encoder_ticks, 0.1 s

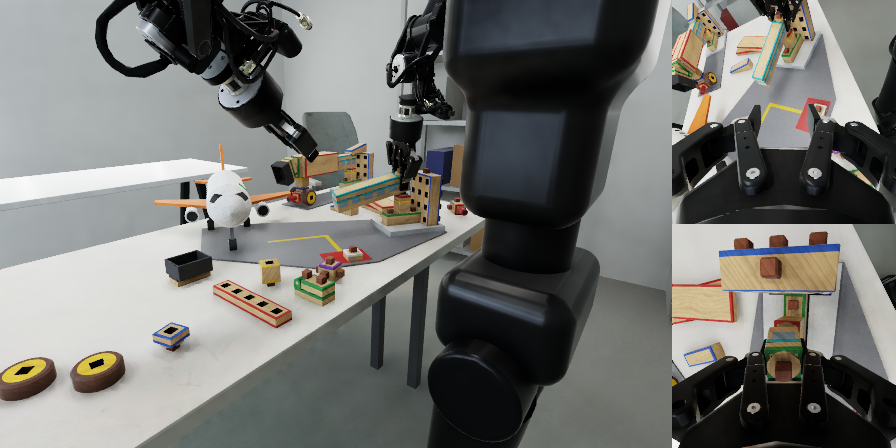R joints 115 -7 -55 99 128 -31 14, 331 -209 122, 16 -20 -97, -83 50 -24, 32. L joints -91 59 34 -97 125 27 -28, 318 142 234, 14 -81 -57, -92 10 -37, 50. Camera -131 587 296, 62 -73 -29, -77 -64 0
3360,1964,1425,3179,3505,1697,2202,32,1010,2714,2430,945,3468,2355,1734,50

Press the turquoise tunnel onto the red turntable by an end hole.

3361,1957,1420,3180,3500,1696,2197,0,1010,2714,2430,945,3468,2355,1734,52
